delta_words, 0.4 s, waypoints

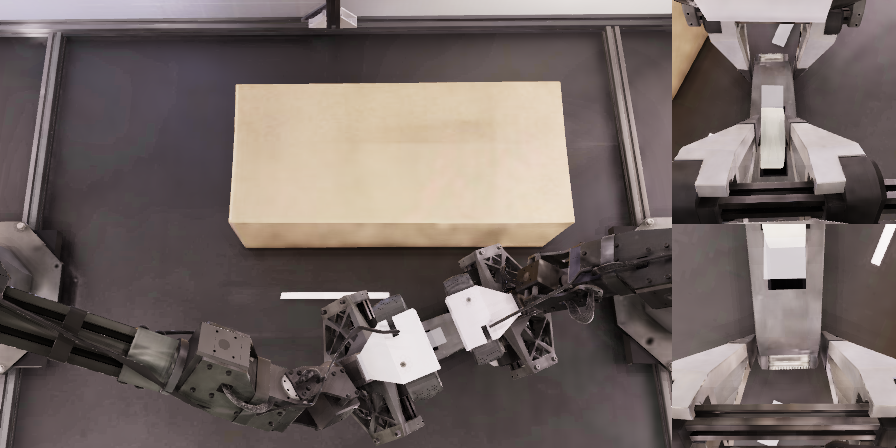R 165 765 95, -41 90 -16, -37 0 93, 46. L 84 695 60, 64 71 28, 38 1 -92, 18. Camera 815, -1 96 28, 100 1 0

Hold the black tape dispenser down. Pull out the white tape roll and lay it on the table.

R right 0 tipaway 0 close 14 L left 36 up 33 away 8 tipaway 5 cw 3 tipleft 3 close 14
